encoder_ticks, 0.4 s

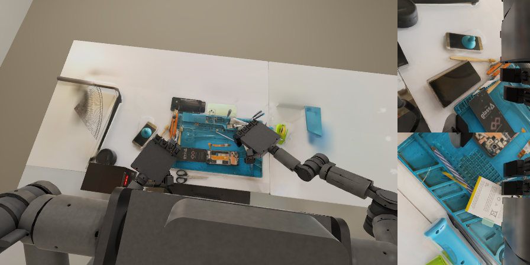R joints 130 -67 -6 61 -105 -20 -19, 325 -155 50, -26 -14 -95, -96 -3 27, 72, tips -106 -35 153, -141 -110 151, -121 -132 153, -51 -80 42, -35 -101 41. L joints -25 -99 -73 112 -141 -32 11, 209 220 151, 7 26 -96, 96 23 13, 76, tips -107 43 150, -142 125 146, -117 143 148, -47 84 40, -29 104 40. Camera 87 50 1035, 29 4 -96, 14 -99 0
3523,1291,1979,2748,854,1825,1829,72,-106,-35,153,-141,-110,151,-121,-132,153,-51,-80,42,-35,-101,41,1769,923,1219,3321,445,1678,2178,76,-107,43,150,-142,125,146,-117,143,148,-47,84,40,-29,104,40

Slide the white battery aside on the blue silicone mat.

3527,1303,1976,2755,848,1820,1835,70,-106,-35,153,-141,-110,151,-121,-132,152,-52,-80,42,-35,-102,40,1766,927,1216,3317,442,1677,2174,75,-107,43,150,-142,125,146,-117,143,148,-47,84,40,-29,104,40
